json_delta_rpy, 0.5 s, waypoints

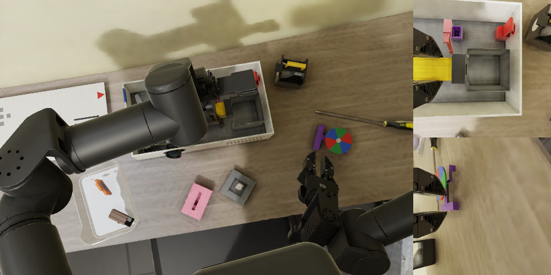R 257 -265 54, 61 -36 -71, 50 87 0, 24. L 415 -17 109, 0 -23 -97, -100 -1 0, 33. Camera 202 34 990, 16 -3 -99, -16 -99 0

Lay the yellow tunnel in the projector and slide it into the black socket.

{"right": {"position": {"x": -0.2, "y": 0.3, "z": 0.1}, "rotation": {"roll": 0.0, "pitch": 0.1, "yaw": 0.0}, "grip": 0.22}, "left": {"position": {"x": -0.9, "y": -2.0, "z": -15.6}, "rotation": {"roll": 0.0, "pitch": 0.0, "yaw": -0.2}, "grip": 0.00}}
